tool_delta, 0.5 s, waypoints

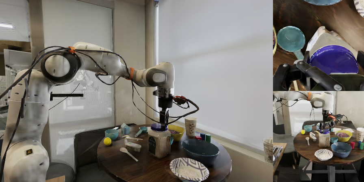R 153 245 702, 0 100 0, -37 0 -93, 88. Camera 390, 0 6 100, 100 0 0

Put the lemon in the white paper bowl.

R518500495500500500501
